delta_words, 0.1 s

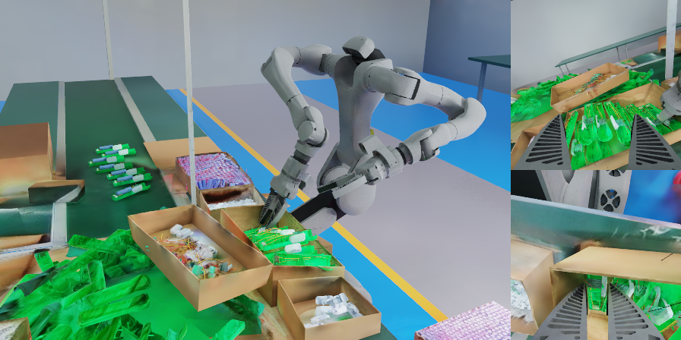R 36 771 1600, -46 88 -12, 45 12 -88, 35. L 212 592 1435, -89 35 -30, -21 28 94, 119. Camera 818, 0 34 94, 100 0 0

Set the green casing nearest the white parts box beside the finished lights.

R down 7 away 3 tipaway 0 open 1 L tipaway 0
